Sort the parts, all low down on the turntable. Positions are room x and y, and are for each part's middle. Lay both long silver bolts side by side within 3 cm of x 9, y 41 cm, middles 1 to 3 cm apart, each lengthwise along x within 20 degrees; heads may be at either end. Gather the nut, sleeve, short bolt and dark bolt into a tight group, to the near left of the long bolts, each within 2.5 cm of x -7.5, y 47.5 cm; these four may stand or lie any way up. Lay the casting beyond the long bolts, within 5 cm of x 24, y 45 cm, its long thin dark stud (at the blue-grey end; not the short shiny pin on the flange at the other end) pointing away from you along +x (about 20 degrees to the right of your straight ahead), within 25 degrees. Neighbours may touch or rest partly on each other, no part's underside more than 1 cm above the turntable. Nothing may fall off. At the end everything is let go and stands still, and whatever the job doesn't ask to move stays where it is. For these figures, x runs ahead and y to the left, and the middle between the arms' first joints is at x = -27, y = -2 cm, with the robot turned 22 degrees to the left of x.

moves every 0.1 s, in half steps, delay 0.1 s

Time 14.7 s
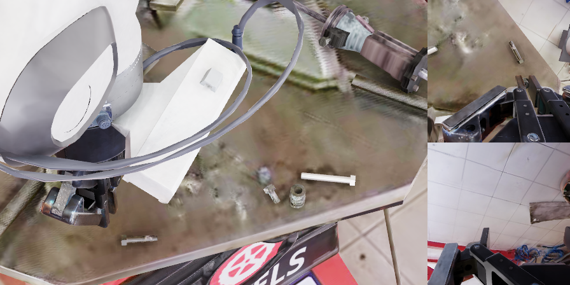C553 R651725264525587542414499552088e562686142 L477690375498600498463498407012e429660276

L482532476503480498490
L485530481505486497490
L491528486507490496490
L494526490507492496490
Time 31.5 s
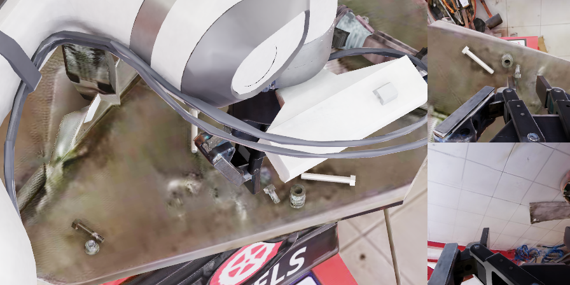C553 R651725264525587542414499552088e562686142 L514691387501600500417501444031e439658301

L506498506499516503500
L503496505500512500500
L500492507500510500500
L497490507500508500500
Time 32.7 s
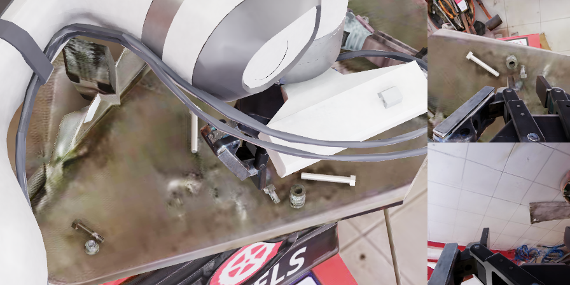C553 R651725264525587542414499552088e562686142 L515691388500600500413500451031e440659304

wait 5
L501512497500498500500
L499520498500496500500
L499526498
L499530498500494500500
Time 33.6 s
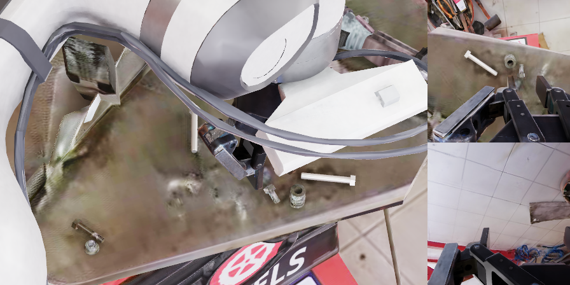C553 R651725264525587542414499552088e562686142 L514692388500600499413499451031e440659304

L502532499502492499500
L503528501503492498500
L502526499503492498500
L501524497503494498500
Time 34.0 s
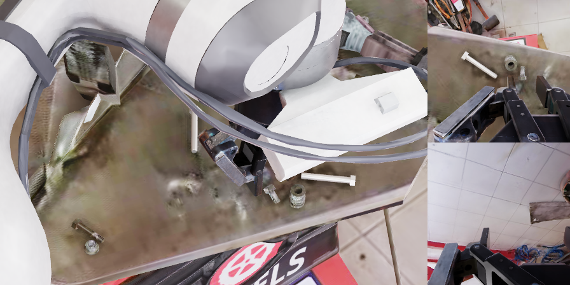C553 R651725264525587542414499552088e562686142 L515695388499600498413498450031e440659304

L500522496503494498500
L500520496503494498500
L498516494503494498500
L498512494505494497500
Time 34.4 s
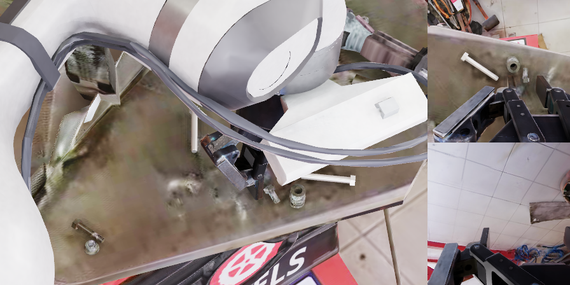C553 R651725264525587542414499552088e562686142 L515697388499600498413498450031e440659304

L498508494505494497500
L497508492505494497500
L496506490503494498500
L495506489
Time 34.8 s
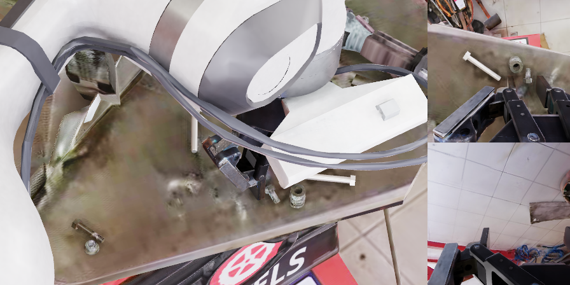C553 R651725264525587542414499552088e562686142 L515698389499600500414499449031e440658302

L496504490
L500502496
hold
L504500502
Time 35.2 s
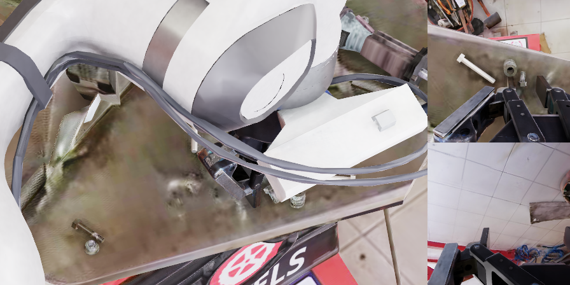C553 R651725264525587542414499552088e562686142 L514698387499600501415500447031e439658300

L504500502
L506500501
L506500501
L507500500
L507500500
L507500500
L506500501
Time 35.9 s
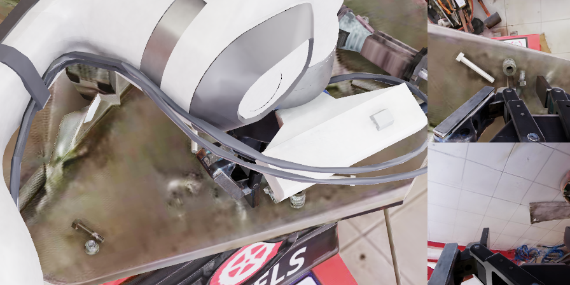C553 R651725264525587542414499552088e562686142 L514698387500600501415500447031e439658300

L504500502
L504500502
L504500502
L504500502500502500469
L502498503500502500469
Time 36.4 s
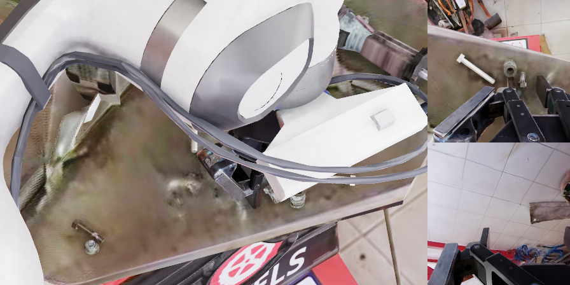C553 R651725264525587542414499552088e562686142 L514698387500600500415500447029e439658300

L502498503500502500471
L502500503500502500487
L501500502500502500491
L501500502500502500491
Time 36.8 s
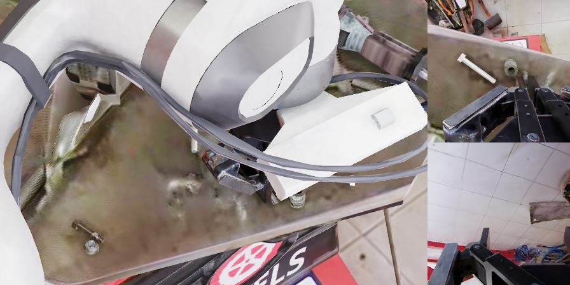C553 R651725264525587542414499552088e562686142 L514698387500600500415500447009e439658300

L501500502500502500491
hold
hold
hold
hold
